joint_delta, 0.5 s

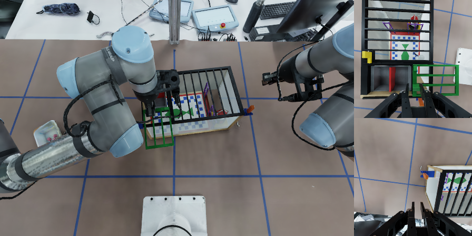R joints 55 -75 121 -92 113 224, 526 -359 271, 31 4 -95, -13 99 0, 21. L joints -37 -139 -104 -66 -115 20, 441 75 230, 0 1 -100, -99 -13 0, 34. Camera 186 -8 796, 35 -2 -94, -1 -100 1

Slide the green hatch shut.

R500500500500500500501 L408445665428444581499
